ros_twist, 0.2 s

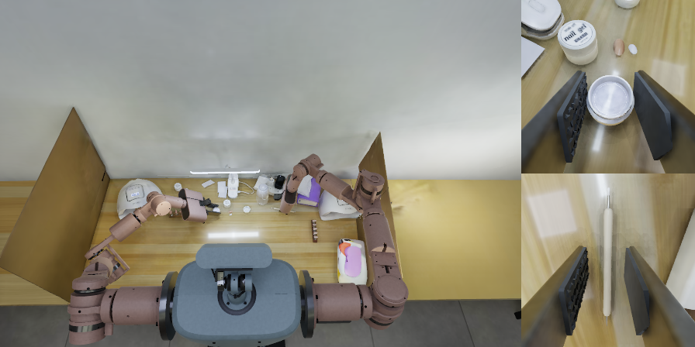R 521 -182 29, 2 13 -99, 98 -20 0, 26. L 508 130 34, 20 -68 -71, -96 -28 0, 33. Camera -182 -35 1380, 55 -3 -83, -2 -100 2

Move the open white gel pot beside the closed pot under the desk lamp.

right_twist: {linear: {x: -0.047, y: 0.050, z: 0.047}, angular: {x: 0.18, y: -0.19, z: -0.54}}
right_gripper: {position: 0.028}
left_twist: {linear: {x: 0.101, y: 0.059, z: -0.020}, angular: {x: -0.01, y: -0.02, z: 0.19}}
left_gripper: {position: 0.027}
